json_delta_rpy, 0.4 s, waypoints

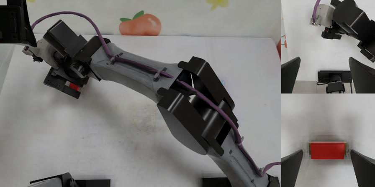R 330 249 37, 17 59 -79, 95 -30 -1, 87. L 276 277 326, 50 1 -86, -1 -100 -1, 87. Camera 59 48 614, 36 -1 -93, -1 -100 1

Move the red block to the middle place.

{"right": {"position": {"x": -0.4, "y": -0.6, "z": -1.6}, "rotation": {"roll": 0.6, "pitch": -0.5, "yaw": -0.1}, "grip": 0.95}, "left": {"position": {"x": 0.0, "y": 0.0, "z": 0.2}}}
